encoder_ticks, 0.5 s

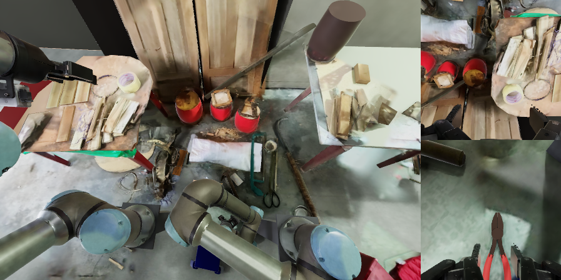R joints 156 13 121 -222 -98 -64, 0 -72 68, 9 -10 -99, -75 -66 -1, 42. L joints 73 -126 113 -104 -81 -15, 375 387 953, 47 3 -88, -2 100 2, 88. Camera 79 0 1292, 38 6 -92, 7 -100 -4
3823,2196,3426,-478,938,1316,42,2877,614,3331,869,1124,1878,88

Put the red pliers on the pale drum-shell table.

3820,2206,3419,-478,938,1313,42,2877,614,3331,869,1124,1878,88
